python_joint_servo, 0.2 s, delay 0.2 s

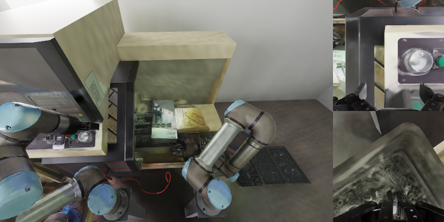R joints 40 -36 146 -202 -90 -13, 309 -433 121, 3 -1 -100, 58 81 0, 8. L joints 49 -148 113 -79 -72 -36, 258 340 762, 49 -2 -87, 2 100 -1, 87. Camera -108 -28 1266, 68 -2 -74, -4 -100 -1
right.servo_j([0.705, -0.627, 2.543, -3.528, -1.571, -0.230])
right.gripper.move(0.008)
left.servo_j([0.850, -2.585, 1.971, -1.383, -1.264, -0.626])
left.gripper.move(0.087)

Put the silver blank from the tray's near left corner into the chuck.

right.servo_j([0.707, -0.696, 2.562, -3.479, -1.570, -0.228])
right.gripper.move(0.000)
left.gripper.move(0.088)
